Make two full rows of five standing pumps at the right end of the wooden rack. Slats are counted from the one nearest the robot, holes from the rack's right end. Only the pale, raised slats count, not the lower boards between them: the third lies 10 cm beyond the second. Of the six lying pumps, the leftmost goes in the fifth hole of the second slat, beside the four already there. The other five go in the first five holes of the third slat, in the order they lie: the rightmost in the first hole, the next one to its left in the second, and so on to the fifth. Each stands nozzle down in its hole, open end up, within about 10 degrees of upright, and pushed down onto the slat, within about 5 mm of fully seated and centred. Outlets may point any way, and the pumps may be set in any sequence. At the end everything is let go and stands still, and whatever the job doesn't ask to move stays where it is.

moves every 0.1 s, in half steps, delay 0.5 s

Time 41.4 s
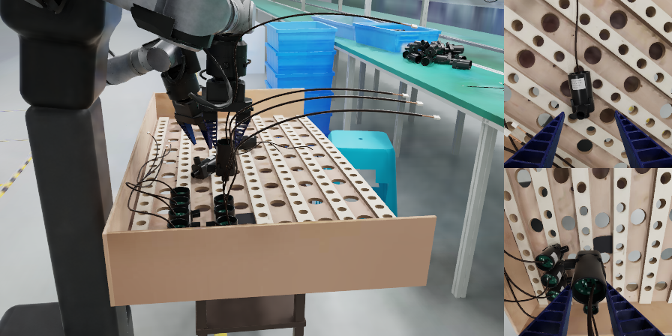C522 R481599514498600501600502507043e473514455 L462618579523595521574498433071e390562592

R504500497 L496502501
L496502501
L496502501
hold
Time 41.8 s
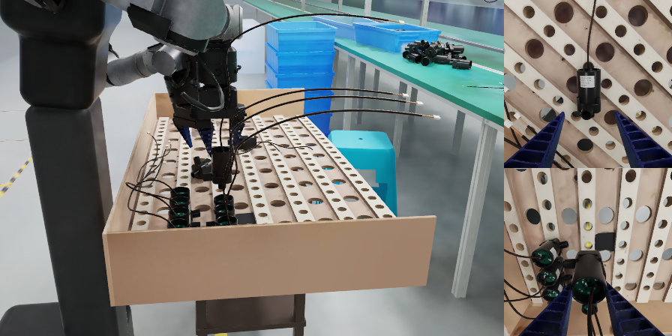C522 R480600513500600500600500509043e472516454 L461619580520595523576499435071e391562592

hold
R500516500 L502512502500500500493
R498530500 L507524503502498500493
R494560499496500503490 L511542506e515498526
R496580499 L517554507502498498500e520498533
R495580497 L516554513
R498570498 L512550510
R498552500 L508536511
R498540498 L506524509e519496527
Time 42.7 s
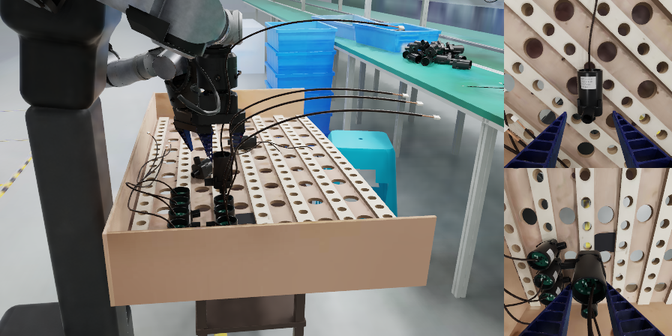C522 R480606513500600500600500508043e471518455 L462624580520595523577500436064e392562593

R500526500 L507512503500500500460e521494531
R498518500e490518502 L506502501502502500460
R500508500e492512501 L504498497500500498460
R498504500 L502498500500500498460
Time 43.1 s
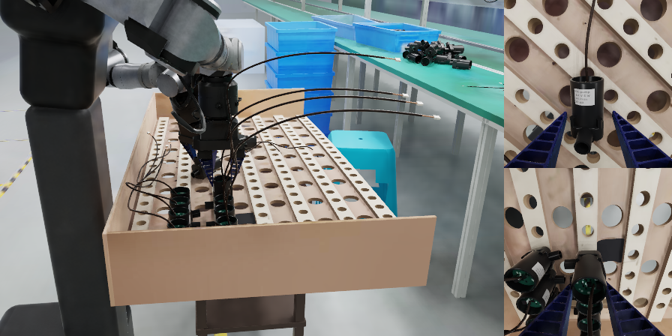C522 R480621512499600499600501508043e469525458 L464634582520595524577500436064e395561597

R498504500 L502498500500500498460
R498504500 L504498499500500500460
R498504500
R498504500
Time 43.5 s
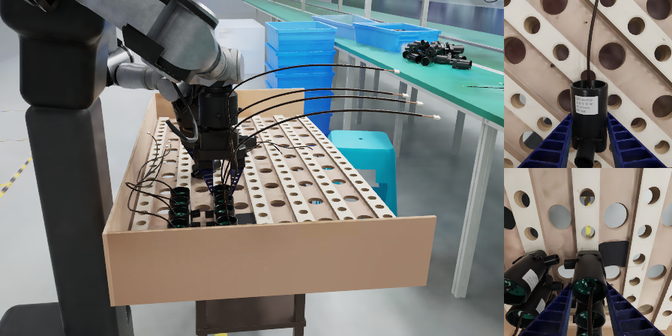C522 R480624512499600499600501508043e467528459 L465636583520595524577500436045e397561600

R498504500
R498504500
R498502500500500500519 L500482500
R498502500500500500519 L500462500
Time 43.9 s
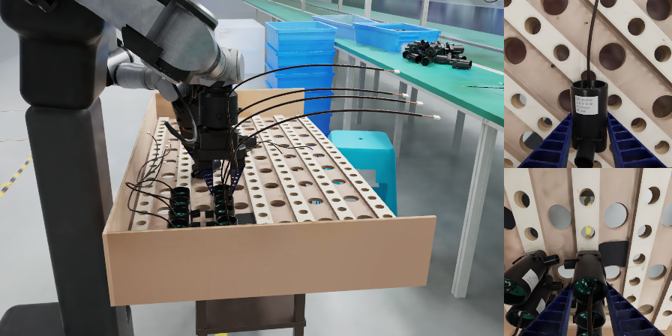C522 R480624512499600499600501508043e467528459 L465636583520595525577500436045e397561600

R498486500500500500520 L507434495499508496490
R498468502500500500506 L510414488499516494490e511494527
R505440505503504504500 L516422473498532488490e510490535
R507422507504510510500 L524436461499546484490
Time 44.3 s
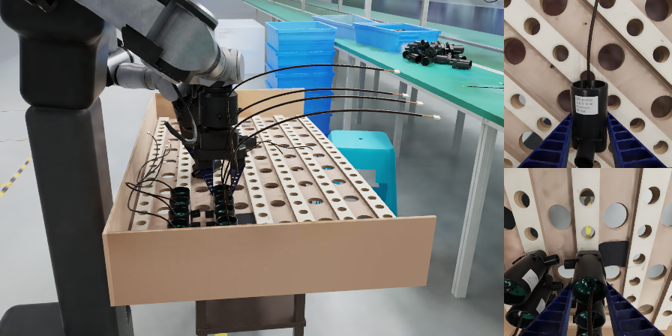C522 R480624512500600499600501508044e467528459 L464635583519595525577501437045e397561601

R516420513509524519500 L523450454499554484490
R519428519513534526500 L524454449497558482490
R527436518511542531500 L522456450499558482490
R528440520514544532500 L524456449499558482490
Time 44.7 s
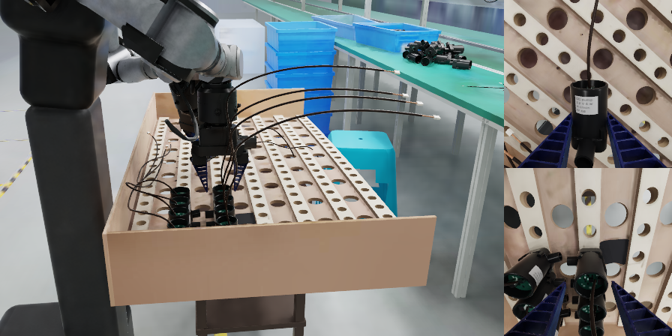C522 R479618512497600499600503507064e468525457 L466620581526594521569498427045e398560605

R528440520514544534500e503498506 L524456449497560482490
R525440518514544536500e503500508 L524456451499558482490
R520442523514546536500 L524456451499558482490e518476537
R522444521514546536500 L522456450499558482490e523474539
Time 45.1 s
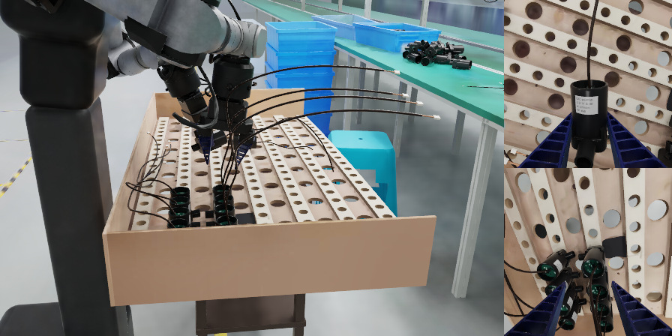C522 R481604516479597509597522486064e470520456 L471611571543590507533491406045e400557614

R522442523514544536500 L525454455499556482490
R524442520514544536500 L525454453499558482490
R524440522514544536500 L525454453499558482490
R524440520514544536500 L525456455499556482490
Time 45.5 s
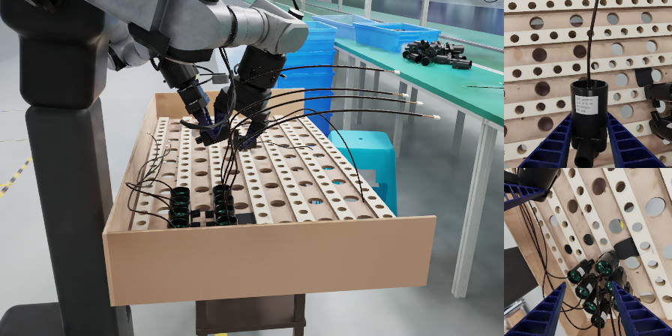C522 R485592520461587529578548460064e471519457 L475602560551584484488489401045e404551623

R513456526513538530500 L526460459499554482490
R503474530511532527500 L524462460499552484490
R494492527507518515500 L520472472500536488490e536472510
R490504524503508508500e497504494 L515480483498522490490e521486503
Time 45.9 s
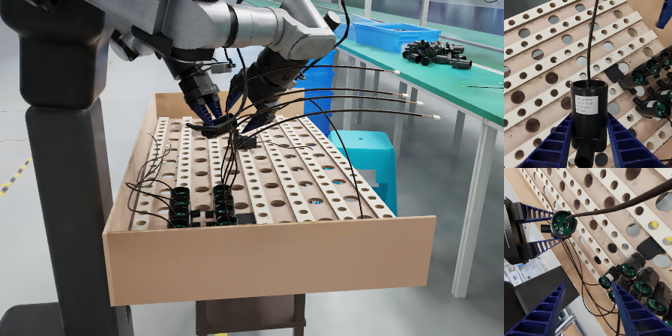C522 R489578525452569554542572445064e471519458 L479592549549577458442493419045e413543631

R489504518e499498496 L507492491499510496490
R496502503 L506496499
hold
R500496500
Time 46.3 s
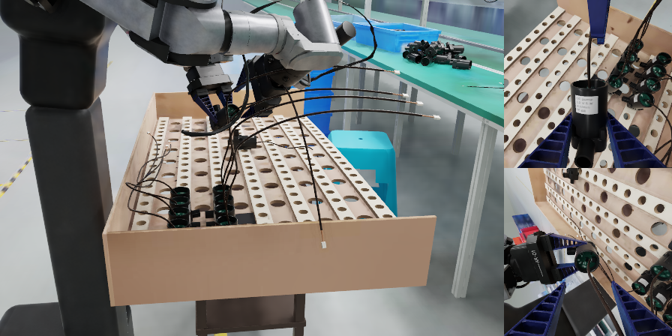C522 R490574529454558567520580444064e471520457 L483586542541572444420499440045e421536635

hold
hold
hold
hold
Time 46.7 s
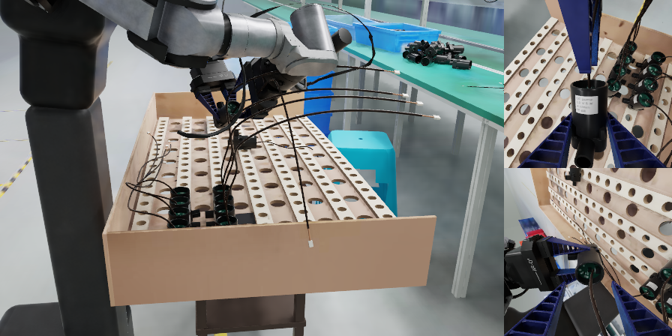C522 R489574532454557568518581444064e470521456 L483585541539571442417500444045e423535636

hold
R497506505502502500494
R492512512502504502494
R483522519503504504494
R478528528505502503500
R480524524
R485518517
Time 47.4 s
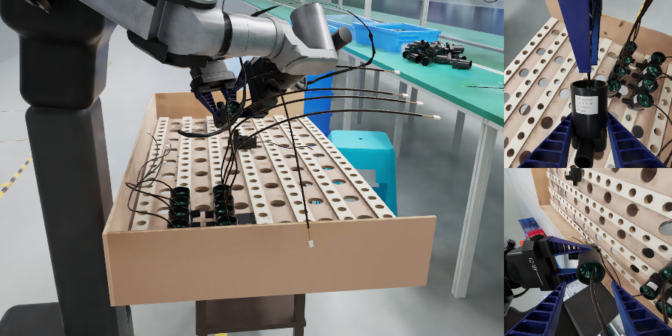C522 R489574532454557568518581445063e470521456 L483585541539571442417500444045e423535636

R491510510500500500460
R494506503500500500460
R496500503500500502460
R498498502500500502460
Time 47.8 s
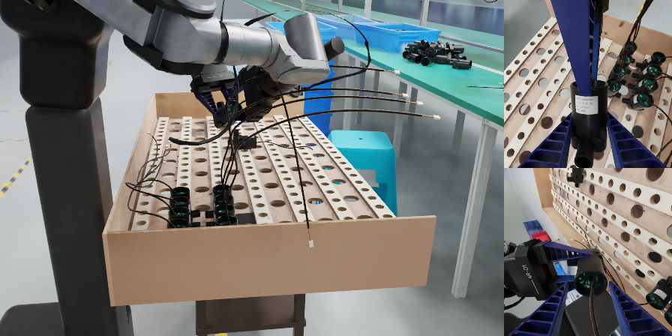C522 R486578536454555570516583446057e469524456 L483585541539571442417500444045e423535636

R498498502500500502460 L500500500500500500534
R498498502500500502460 L500498500500500500534
R503492493 L494486511500500500528
R511488484 L485474521500500500509
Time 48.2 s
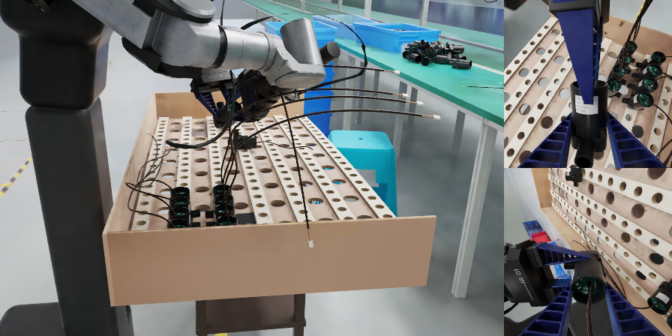C522 R485580537455555570516582446043e468525457 L483585541539572442417500444045e423535636

R520484472499494494490 L473456543
R523482468496490488490 L463442559500498500500
R516496475492478477490 L473462580500488502500
R505512483489466469490 L481492592501480506500
